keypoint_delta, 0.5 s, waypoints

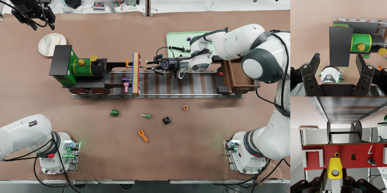R 13 881 528, -100 -2 -6, 6 1 -100, 29. L -438 583 536, -1 100 -1, 100 1 4, 70. Camera 1039, -1 94 35, 100 1 0

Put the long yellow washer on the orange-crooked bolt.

R494507502502503468499503526 L500500500496500500505500500
